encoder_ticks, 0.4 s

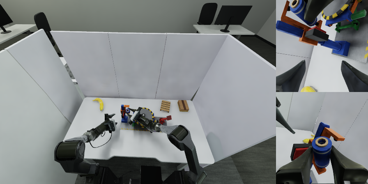R joints 43 126 -70 -18 -50 -11, 399 127 188, 56 83 -3, 77 -51 38, 32. L joints 6 86 -23 49 -40 38, 345 233 145, 80 -40 -45, -56 -22 -80, 69. Camera -95 19 944, 68 4 -73, 5 -100 0
2540,3487,1246,1845,1484,1918,32,2120,3022,1782,2604,1593,2482,69

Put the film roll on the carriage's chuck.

2541,3493,1248,1841,1496,1920,20,2120,3022,1782,2604,1593,2482,70
